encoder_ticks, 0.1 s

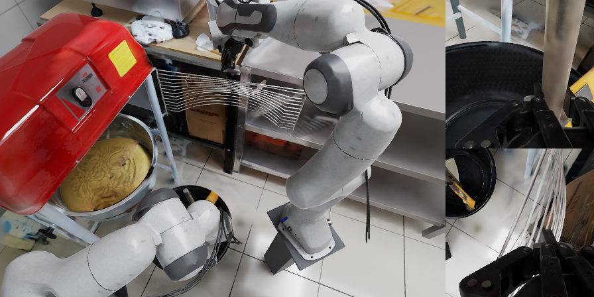R joints 0 0 1 -116 19 119 95, 574 -316 919, 9 30 -95, 97 -25 1, 0. L joints -88 69 12 -110 107 133 -10, 288 -46 390, 84 -15 -53, -12 -99 9, 24. Camera -186 27 1598, 51 -23 -83, -41 -91 0
2042,2044,2059,728,2270,3399,3125,0,1049,2837,2180,794,3263,3558,1939,24

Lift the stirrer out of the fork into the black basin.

2042,2044,2059,728,2270,3399,3125,0,1060,2855,2178,806,3273,3569,1928,0
